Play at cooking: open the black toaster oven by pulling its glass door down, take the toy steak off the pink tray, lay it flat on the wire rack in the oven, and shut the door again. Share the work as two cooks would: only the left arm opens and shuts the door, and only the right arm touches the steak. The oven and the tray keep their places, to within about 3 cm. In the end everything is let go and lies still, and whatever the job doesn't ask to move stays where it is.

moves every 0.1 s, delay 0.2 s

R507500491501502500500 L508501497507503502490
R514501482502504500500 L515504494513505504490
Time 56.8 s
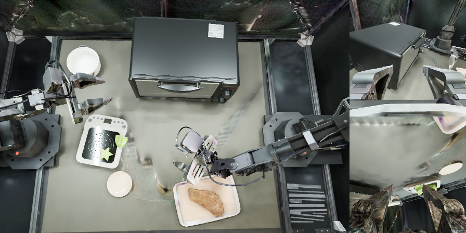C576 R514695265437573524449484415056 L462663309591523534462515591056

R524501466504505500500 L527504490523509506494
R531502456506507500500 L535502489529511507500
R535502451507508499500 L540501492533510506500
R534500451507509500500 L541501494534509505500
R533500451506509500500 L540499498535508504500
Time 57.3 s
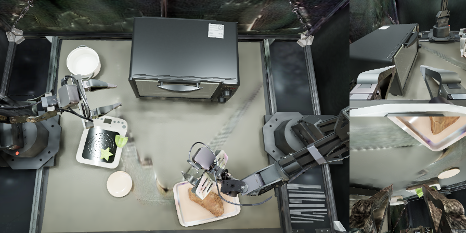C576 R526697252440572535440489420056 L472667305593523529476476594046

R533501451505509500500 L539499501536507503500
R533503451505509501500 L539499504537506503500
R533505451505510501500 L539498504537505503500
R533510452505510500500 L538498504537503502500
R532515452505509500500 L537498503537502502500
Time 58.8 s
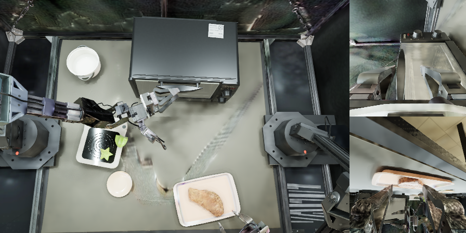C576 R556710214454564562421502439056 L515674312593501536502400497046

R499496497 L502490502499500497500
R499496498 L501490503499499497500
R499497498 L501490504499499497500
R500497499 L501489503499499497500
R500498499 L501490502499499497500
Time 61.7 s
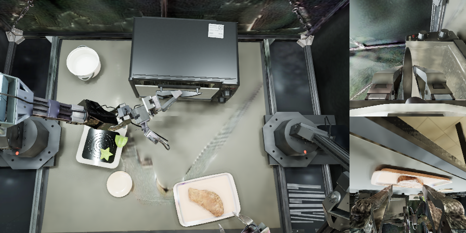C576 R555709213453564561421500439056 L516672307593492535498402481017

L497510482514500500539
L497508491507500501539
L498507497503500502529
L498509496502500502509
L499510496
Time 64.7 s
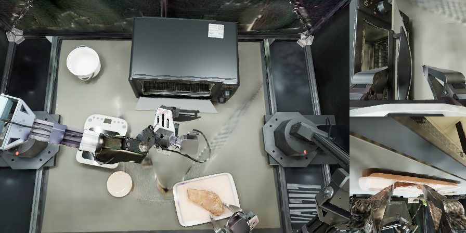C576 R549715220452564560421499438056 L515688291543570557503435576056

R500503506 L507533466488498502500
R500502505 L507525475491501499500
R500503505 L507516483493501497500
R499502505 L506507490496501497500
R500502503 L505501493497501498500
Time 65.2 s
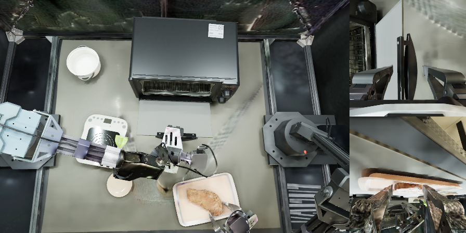C576 R549715221453564560421500439056 L516703280534580549504447585056

R500501502 L505498494
L505497495
L505497496
L506496497
L505496497
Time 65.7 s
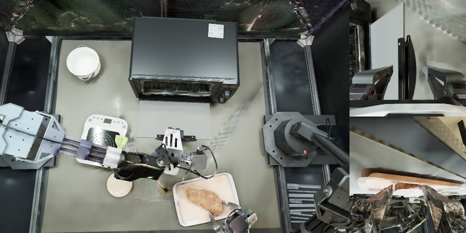C576 R549715222453564561421500439056 L516704279534581548504448586056

L505496498
L503496499
L502497500
L502498501
L501498501
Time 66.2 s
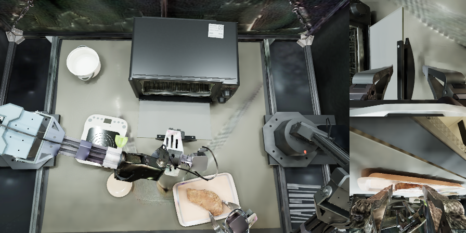C576 R549715222453564561421500439056 L517704278535581546504449586056

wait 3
R500501500
R500502500
R499503501
R499503501
R499503501
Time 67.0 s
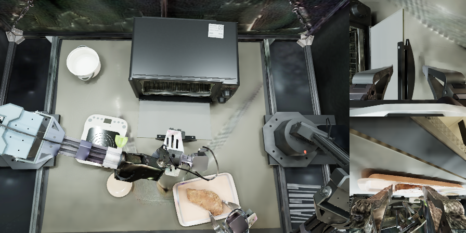C576 R549716222453564561421500439056 L517703278535581546504449586056

R499503501
R499504501
R500500500
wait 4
R500499500
R500499500500500500460
R500499500500500500460
R500499500500500500460
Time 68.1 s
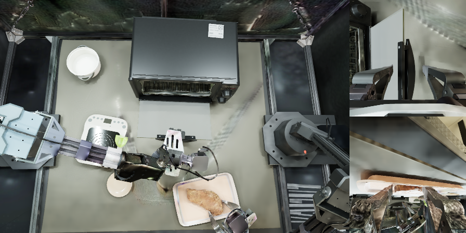C576 R548716222453564561421500439054 L517703278535581547504449586056

R500499500500500500460
R500499500500500500460
R500493500 L498488499
R500487500 L497476498501500499500
R498471501 L495456498
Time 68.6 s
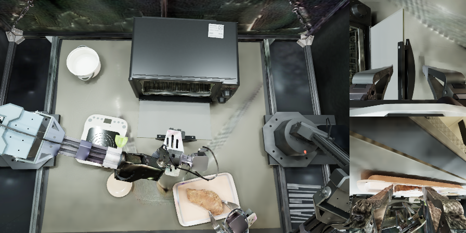C576 R549716222453564561421500439054 L517703278535581547504449586056

R496457502500499500490 L494443495
R496466502 L481443494501500498500
R497481500 L469449495
R497493499 L455466497501501498500
R497495498 L445481499
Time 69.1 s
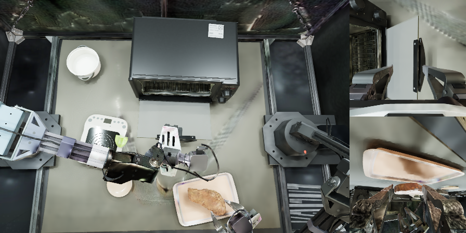C576 R549706223454564562421502439054 L511683278536580549502447585056

R498496498 L441492500501502498500
R498496498 L440496501
R498498498 L440498501502502499500
R498498498 L439499502
L439500502502501499500
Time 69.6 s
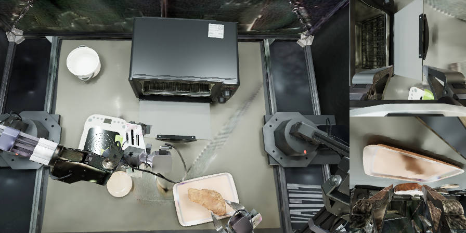C576 R548705223453564561421501439054 L487676278540578548503446584056

L439501503
L450502503502501500500
L460504503
L477506502
L489507501
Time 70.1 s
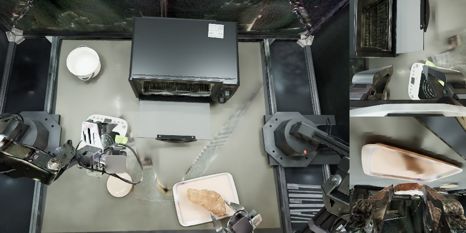C576 R548705223453564561421501438054 L465673278543576548502446584056

L495509501
L496508501
L497508501
L497507501
L498506500
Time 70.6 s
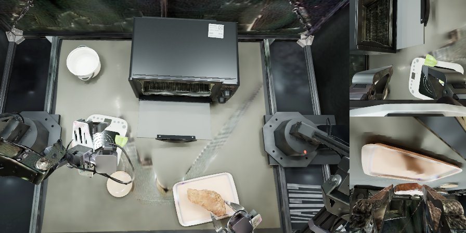C576 R548705223453564561421501438054 L462673278543576548502445584056

L499505500
L500503500
hold
hold
hold
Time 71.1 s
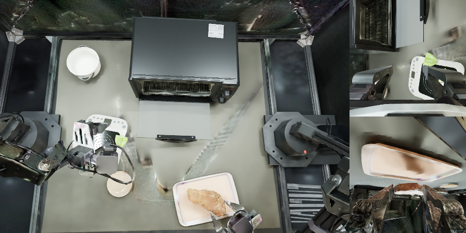C576 R548704223453564561421501438054 L462674278542576549503445583056

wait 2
R495493511500504500490
R491485521500507500490
R483475535499513500490
R480470544499516500490
R478471552500517500490
R478475555500517500490
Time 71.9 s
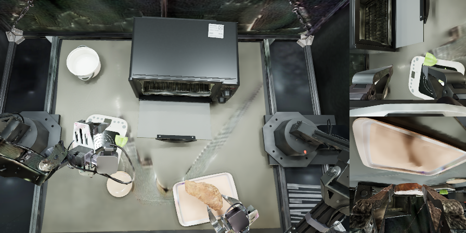C576 R543698232461564566414501448054 L462674278542576549503444583056

R479483557499515500490
R480489558499514500490
R482495560500512499490
R483499562501511499490
R483501562501511499490
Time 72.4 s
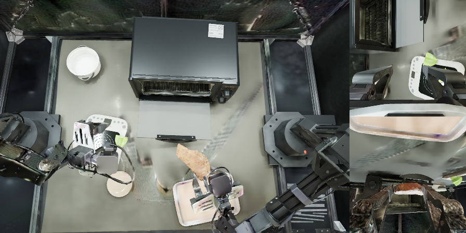C576 R532690256477564573405500470054 L462674278542576549503444583056

R484503562500511499490
R486504562500510500490
R487504562500509500490
R490505562500508499490
R492506563500508499490
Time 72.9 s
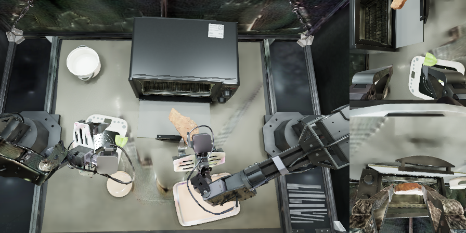C576 R524690283490564576401500486054 L462674278542576549503444583056

R494509563500507500490
R496511562500506500490
R498513561500505499490
R499515559500504498490
R500515553500503498490
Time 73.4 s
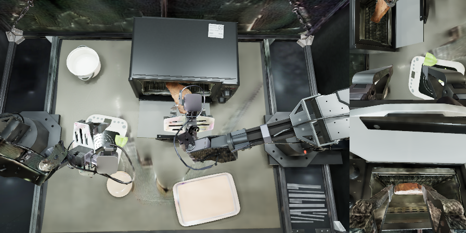C576 R520691311498564576400499498054 L462674278542576549503444583056

R500514548
R500511535
R499509526
R499508513
R498507504
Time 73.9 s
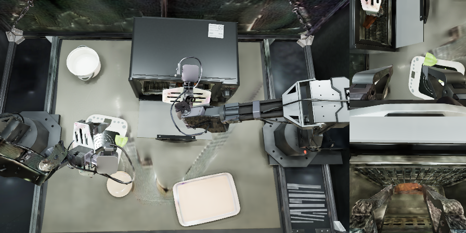C576 R521695331501564577400500502054 L462674278542576549503444583056

R498508499
R499509499
R499511499
R499512498
R500512498
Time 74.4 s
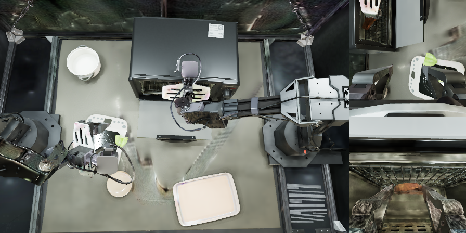C576 R520696332501564577400500501054 L462674278542576549503444583056

R501513498
R501511498
R502509498
R502508498
R502508498
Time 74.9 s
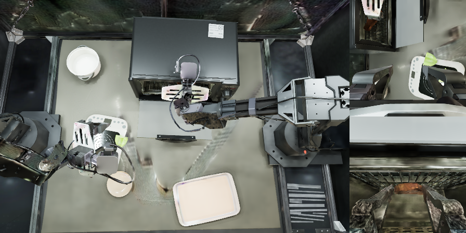C576 R520698332500564577400500501054 L462674278542576549503444583056

R502508498
R502508498
R502506498
R502504499
R501502499
hold
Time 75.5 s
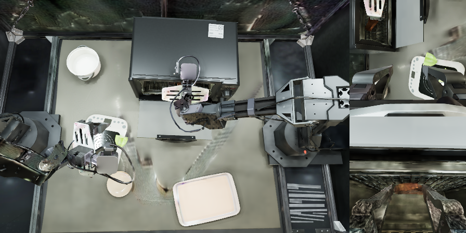C576 R520700332501564576400501500054 L462674278542576549503444583056

hold
hold
R500502499
R499502500
R499502500500500500514
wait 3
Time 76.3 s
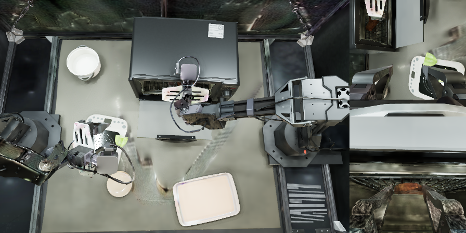C576 R520701332501564577400501501055 L462674278542576549503444583056

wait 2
R499498494
R499495488
R499490475
R499485464
R500481450500497501500
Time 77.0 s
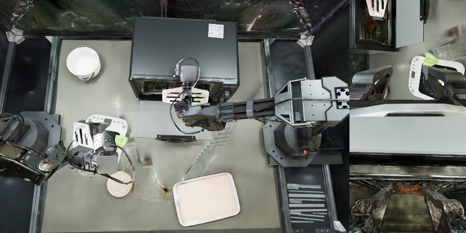C576 R521701328502565576400503501055 L462674278542576549503444583056

R502479441500495502500
R507481437500494502500
R511482437500494501500
R520484440500492501500
R527485442500489501500
